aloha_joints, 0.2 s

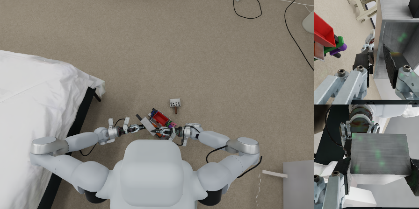R joints -20 42 -65 83 -79 2 63, 296 23 322, 2 99 15, -40 -14 90, 56. L joints 11 -29 76 -93 -108 -5 52, 328 51 310, 23 -97 -4, -41 -14 90, 21. Camera 43 -14 1495, 34 0 -94, 1 -100 0
[0.191, -0.511, 1.326, -1.619, -1.890, -0.090, 0.906, 0.21, -0.356, 0.733, -1.131, 1.444, -1.372, 0.039, 1.093, 0.55]

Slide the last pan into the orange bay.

[0.192, -0.513, 1.328, -1.623, -1.889, -0.090, 0.904, 0.20, -0.356, 0.733, -1.131, 1.444, -1.372, 0.039, 1.093, 0.42]
